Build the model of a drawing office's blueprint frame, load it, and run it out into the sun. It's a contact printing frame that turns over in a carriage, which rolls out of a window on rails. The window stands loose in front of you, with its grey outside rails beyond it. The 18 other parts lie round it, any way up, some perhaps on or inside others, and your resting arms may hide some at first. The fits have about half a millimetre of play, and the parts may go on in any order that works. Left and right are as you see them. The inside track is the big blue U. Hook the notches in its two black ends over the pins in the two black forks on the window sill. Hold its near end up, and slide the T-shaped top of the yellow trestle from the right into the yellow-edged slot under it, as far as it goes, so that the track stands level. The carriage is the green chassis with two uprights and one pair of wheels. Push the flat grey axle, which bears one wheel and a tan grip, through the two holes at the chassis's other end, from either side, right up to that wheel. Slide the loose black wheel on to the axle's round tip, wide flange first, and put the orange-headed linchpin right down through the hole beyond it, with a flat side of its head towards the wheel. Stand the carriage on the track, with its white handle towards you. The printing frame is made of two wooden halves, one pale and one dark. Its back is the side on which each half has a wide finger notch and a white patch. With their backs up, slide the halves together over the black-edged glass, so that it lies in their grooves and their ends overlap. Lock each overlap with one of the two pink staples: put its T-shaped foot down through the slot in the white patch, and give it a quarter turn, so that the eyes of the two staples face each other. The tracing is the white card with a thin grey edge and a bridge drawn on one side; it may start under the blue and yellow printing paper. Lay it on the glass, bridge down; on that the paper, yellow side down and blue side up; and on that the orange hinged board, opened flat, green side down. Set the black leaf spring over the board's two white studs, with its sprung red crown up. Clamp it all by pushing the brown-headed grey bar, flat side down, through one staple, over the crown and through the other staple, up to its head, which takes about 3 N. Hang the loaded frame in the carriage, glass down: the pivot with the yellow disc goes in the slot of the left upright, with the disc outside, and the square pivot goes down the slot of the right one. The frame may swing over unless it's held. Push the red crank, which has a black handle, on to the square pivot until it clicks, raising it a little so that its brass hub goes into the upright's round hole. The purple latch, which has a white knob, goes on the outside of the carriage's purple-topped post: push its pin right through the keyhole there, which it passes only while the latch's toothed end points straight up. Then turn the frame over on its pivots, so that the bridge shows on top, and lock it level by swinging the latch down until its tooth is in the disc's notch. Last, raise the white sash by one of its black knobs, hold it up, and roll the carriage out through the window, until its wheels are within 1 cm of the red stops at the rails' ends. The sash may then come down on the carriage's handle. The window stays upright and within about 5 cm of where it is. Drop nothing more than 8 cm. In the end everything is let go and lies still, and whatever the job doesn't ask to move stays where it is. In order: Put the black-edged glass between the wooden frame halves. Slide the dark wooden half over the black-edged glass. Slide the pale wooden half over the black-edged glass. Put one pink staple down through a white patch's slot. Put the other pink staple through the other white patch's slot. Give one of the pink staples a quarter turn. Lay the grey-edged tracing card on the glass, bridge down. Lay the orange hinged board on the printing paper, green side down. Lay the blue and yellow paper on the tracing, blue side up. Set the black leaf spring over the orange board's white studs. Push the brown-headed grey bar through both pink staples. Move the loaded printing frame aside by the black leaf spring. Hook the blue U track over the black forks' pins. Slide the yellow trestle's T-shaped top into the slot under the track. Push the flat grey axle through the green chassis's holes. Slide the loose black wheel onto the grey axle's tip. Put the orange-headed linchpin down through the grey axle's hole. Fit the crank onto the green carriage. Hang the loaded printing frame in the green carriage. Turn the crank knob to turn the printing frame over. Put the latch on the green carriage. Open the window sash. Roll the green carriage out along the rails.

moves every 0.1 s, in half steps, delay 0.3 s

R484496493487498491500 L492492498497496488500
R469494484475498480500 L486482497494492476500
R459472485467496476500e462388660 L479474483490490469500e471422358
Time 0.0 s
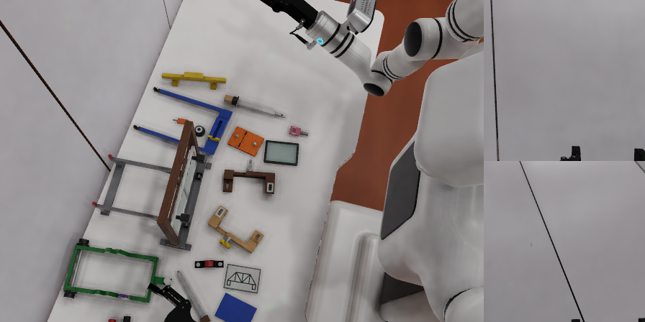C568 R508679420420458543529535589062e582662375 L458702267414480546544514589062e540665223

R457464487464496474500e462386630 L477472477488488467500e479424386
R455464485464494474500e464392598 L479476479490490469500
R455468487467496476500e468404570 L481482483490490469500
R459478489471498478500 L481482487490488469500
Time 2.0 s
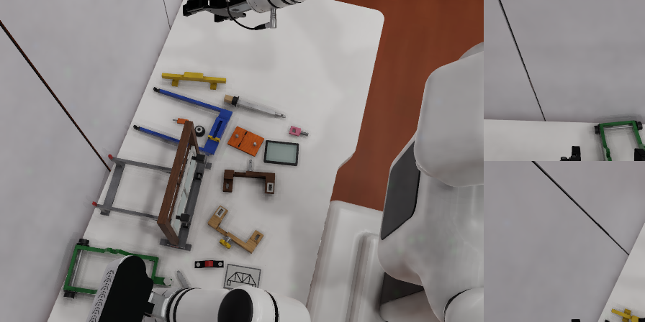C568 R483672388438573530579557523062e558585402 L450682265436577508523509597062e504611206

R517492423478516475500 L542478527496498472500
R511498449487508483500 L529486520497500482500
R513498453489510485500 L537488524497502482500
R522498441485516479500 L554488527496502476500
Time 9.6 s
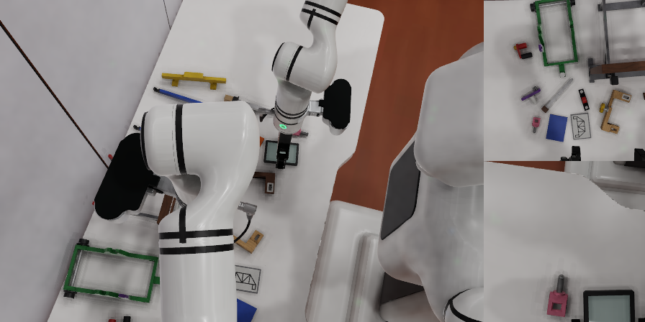C568 R523736349500600500487500401062e542622388 L492670289500600500530500595062e494598238

hold
hold
hold
R500500500
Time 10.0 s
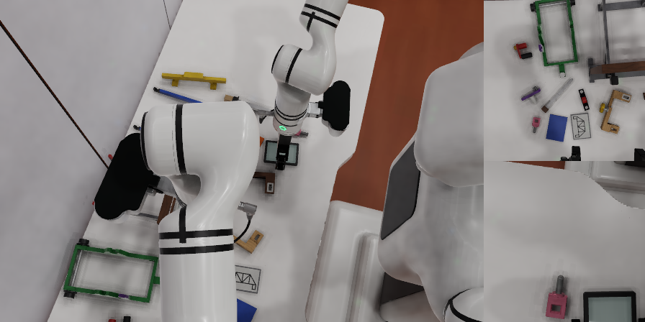C568 R523737350500600500488500401062e542623388 L492670289500600500530500595062e494598238

R500498500
R500498500
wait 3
R500498500500500500460
R500498500500500500460
R500500500500500500460
R500500500500500500460
R500500500500500500460
hold
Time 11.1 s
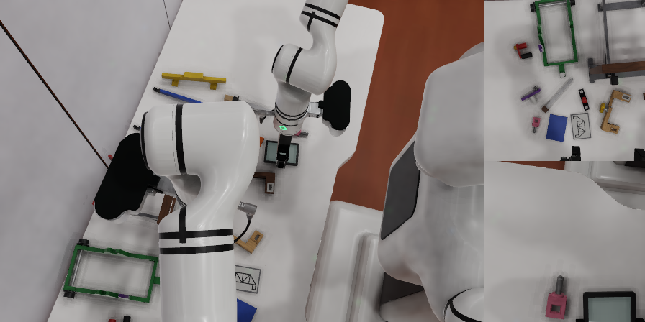C568 R523737349500600500488500401053e542622388 L492670289500600500530500595062e494598238

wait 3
R498474496
R495450492500502500490
R480454473500506500490
R471466456502508500490
R470474442500508500490
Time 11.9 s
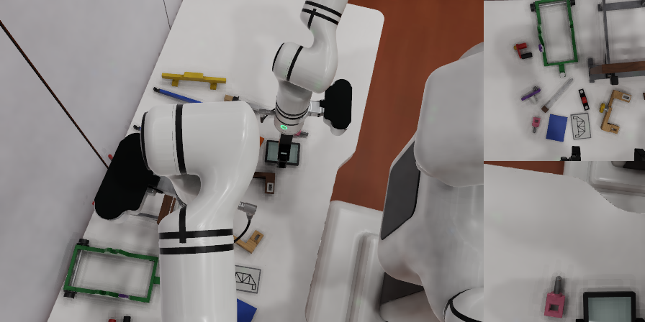C568 R523732348500600499487499401053e541621387 L492670289500600500530500595062e494598238

R472484436500506500490
R470492436500506500490
R470494430500506500490
R483496457
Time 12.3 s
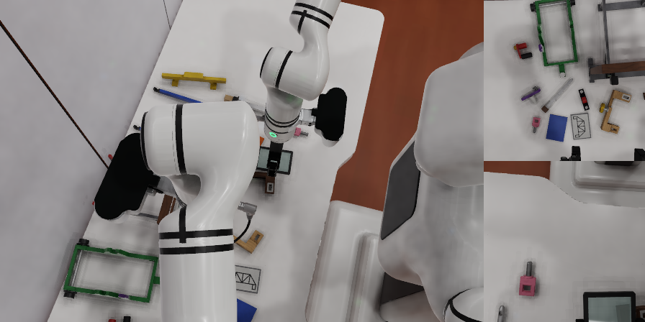C568 R516726339499600500480500402053e537618381 L492670289500600500530500595062e494598238

R485502457500502498490
R479508457500506498490
R479506445498506500490
R487506459
